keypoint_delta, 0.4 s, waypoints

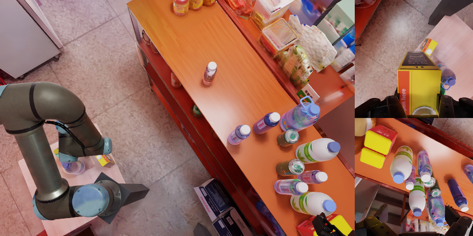R 448 824 -108, 29 86 42, -85 3 53, 88. L -511 1432 263, -12 99 5, -36 1 -93, 49. Camera 2058, 0 97 24, 100 0 0

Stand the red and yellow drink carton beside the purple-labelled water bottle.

L594375555512501556503501469
